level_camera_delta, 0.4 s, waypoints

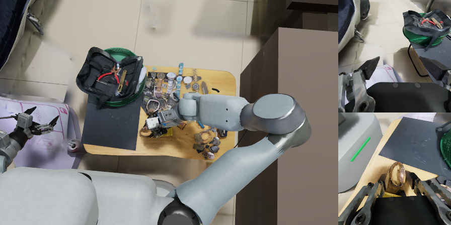R -97 1103 128, -61 77 -21, -33 0 94, 46. L -492 1012 199, 29 61 74, 93 -1 -36, 101. Camera 1120, 0 98 19, 100 0 0

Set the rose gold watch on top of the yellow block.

R503456500500500500486
